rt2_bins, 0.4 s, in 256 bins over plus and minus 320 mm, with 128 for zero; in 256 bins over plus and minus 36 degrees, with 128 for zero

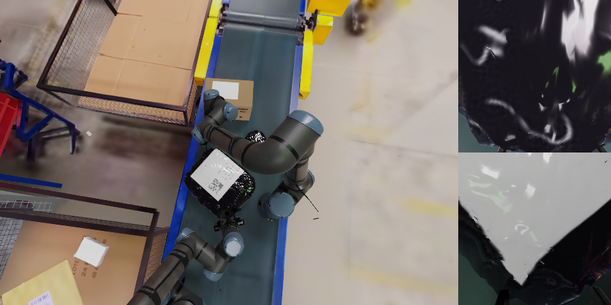R 426 -205 451, -51 36 -79, 43 89 13, 65. L 74 -76 446, 26 -8 -96, -36 -93 -1, 64. Camera 103 -99 1594, 22 -14 -97, -54 -84 0

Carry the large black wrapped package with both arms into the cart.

0 128 128 147 128 128 128 68 128 128 147 128 128 128 68
